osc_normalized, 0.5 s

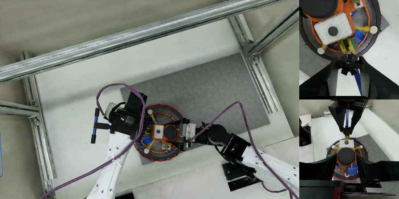R 232 -13 151, 38 89 -27, 92 -38 3, 62. L 272 88 163, 2 0 -100, -72 69 -1, 39. Camera 233 70 956, 18 -5 -98, -28 -96 0

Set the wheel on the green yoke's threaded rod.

[0.000, 0.000, 0.000, 0.000, 0.000, 0.000, 0.50, 0.007, 0.001, -0.083, 0.000, 0.000, 0.000, 1.00]
